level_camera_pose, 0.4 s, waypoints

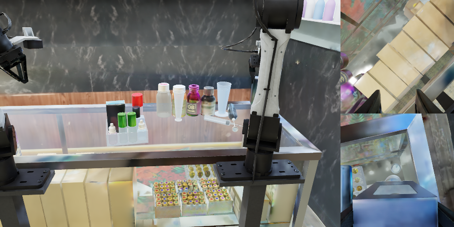R 338 273 975, 5 92 40, 99 1 -15, 61. L -428 206 758, 24 93 27, 74 1 -67, 33. Camera 409, 0 39 92, 100 0 0
R585568494505592540599501485061 L393552440524593527574501433033

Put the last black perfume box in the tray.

R549543471504593538600497496059 L393552440524593527574500433032
